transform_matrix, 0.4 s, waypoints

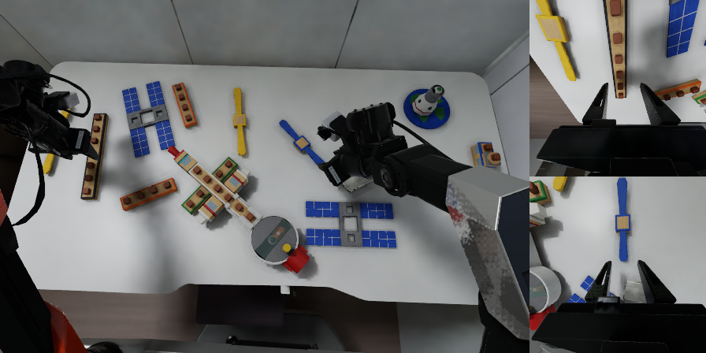R 438 -102 67, 37 34 -87, 69 -73 0, 42. L 401 447 71, 1 0 -100, 6 -100 1, 53. Camera 178 23 690, 32 2 -95, 8 -100 0
right matrix: 0.629 0.686 0.367 0.438 0.594 -0.728 0.342 -0.102 0.501 0.003 -0.865 0.067; gripper: 0.042
left matrix: 0.998 0.058 0.013 0.401 0.058 -0.998 -0.005 0.447 0.013 0.005 -1.000 0.071; gripper: 0.053

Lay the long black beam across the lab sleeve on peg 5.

right matrix: 0.622 0.690 0.369 0.438 0.596 -0.723 0.348 -0.102 0.507 0.003 -0.862 0.068; gripper: 0.041
left matrix: 0.994 0.110 0.004 0.400 0.110 -0.994 0.005 0.455 0.005 -0.004 -1.000 0.067; gripper: 0.054
